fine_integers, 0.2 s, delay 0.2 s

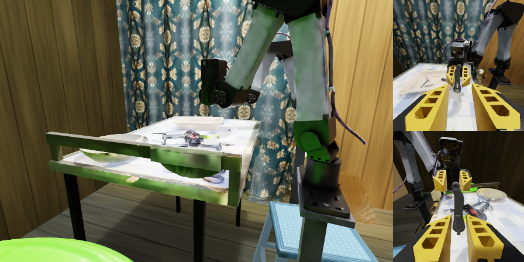R 315 -20 147, 1 100 -1, 100 -1 -2, 20. L 306 42 186, 9 -100 1, -99 -9 8, 34. Camera 77 784 227, 40 -89 -24, -91 -41 0
31475,-2018,14731,-12381,-11953,-11950,1956,30558,4170,18648,13042,-10994,12229,3377

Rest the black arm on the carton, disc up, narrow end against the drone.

31547,-1989,14946,-12333,-11981,-12008,0,31602,2608,18480,12859,-11046,12108,3365
